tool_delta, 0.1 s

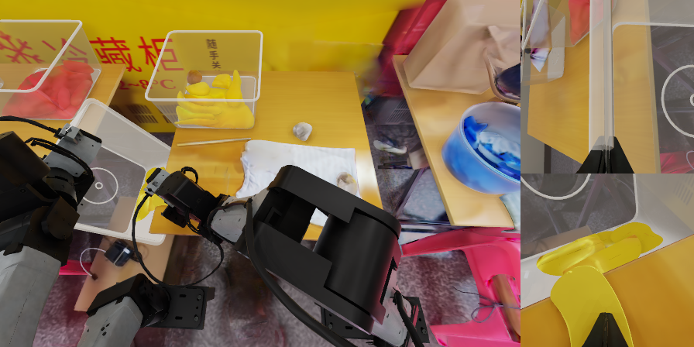R -249 535 197, -73 57 38, 46 0 89, 0. L -416 366 199, -66 46 59, 55 83 -4, 3. Camera 547, -2 90 44, 100 2 0

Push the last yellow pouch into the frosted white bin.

R509504528516500489500 L500500500500500500497
